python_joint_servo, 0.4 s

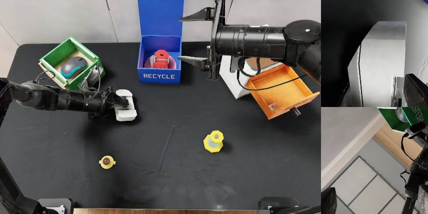R joints 15 90 -67 79 48 33, 366 -46 313, 38 86 -33, -71 4 -70, 75. L joints 1 122 -50 -83 51 60, 344 146 33, 19 -76 -62, 15 -60 78, 44. Camera -1 -5 718, 44 3 -90, 0 -100 -3
right.servo_j([0.255, 1.578, -1.174, 1.372, 0.838, 0.580])
right.gripper.move(0.075)
left.servo_j([0.019, 2.126, -0.877, -1.454, 0.882, 1.052])
left.gripper.move(0.044)

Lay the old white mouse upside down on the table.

left.servo_j([0.058, 2.096, -0.840, -1.434, 0.896, 1.074])
